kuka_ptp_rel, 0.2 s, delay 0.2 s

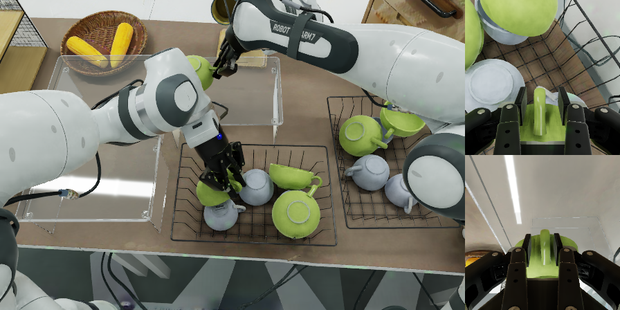R joints 7 38 31 -77 9 124 116, 620 101 156, -3 49 -87, -100 -2 2, 30. L joints -34 -1 3 -132 -42 109 108, 317 37 91, -47 -44 -77, -85 48 24, 36. Camera -8 4 855, 47 6 -88, 6 -100 -3

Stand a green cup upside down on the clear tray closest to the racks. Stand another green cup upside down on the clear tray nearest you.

R: PTP_REL {A1 -0.04, A2 -0.03, A3 0.01, A4 0.12, A5 0.00, A6 -0.16, A7 0.02}
R: GRIP(30.0)
L: PTP_REL {A1 -0.04, A2 -0.21, A3 -0.11, A4 -0.26, A5 -0.02, A6 0.17, A7 0.00}
L: GRIP(0.4)
